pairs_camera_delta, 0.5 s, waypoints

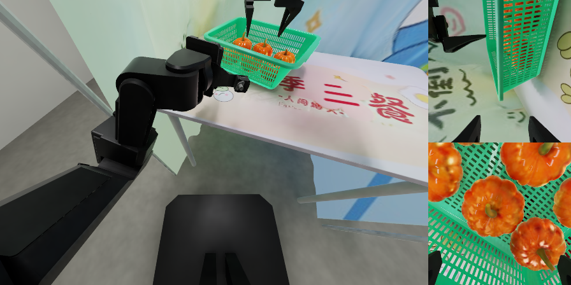R 160 -356 384, 1 46 89, 100 3 -2, 99. L 2 -214 309, 34 -70 62, -15 62 77, 39. Base. Camera 288, 0 -50 -87

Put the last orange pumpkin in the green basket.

R: position x=+28 y=+34 z=-42 rotation rx=-1.1 ry=-1.6 rz=-2.5 grip=+1 | L: position x=+0 y=+0 z=+0 rotation rx=+0.0 ry=-0.1 rz=+0.1 grip=+2 | base forward=+0 left=+0 turn_left=+0.0
